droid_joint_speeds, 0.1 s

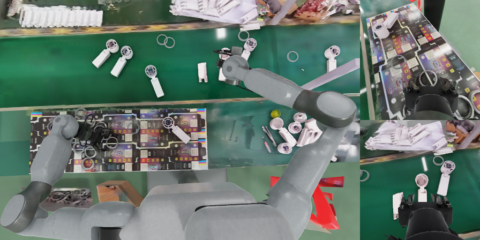R joints 23 51 -83 84 140 -14 51, 613 -207 97, 41 -7 -91, -16 -99 0, 59. L joints 58 -20 1 -85 4 -32 71, 254 383 12, -23 -45 -87, -88 47 -1, 81. Camera 199 36 1237, 13 0 -99, -5 -100 0

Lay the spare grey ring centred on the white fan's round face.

[0.00, 0.00, 0.00, 0.00, 0.00, 0.00, 0.00, 0.33, -0.01, 0.00, 0.00, 0.02, -0.02, -0.03, 0.01, 0.18]
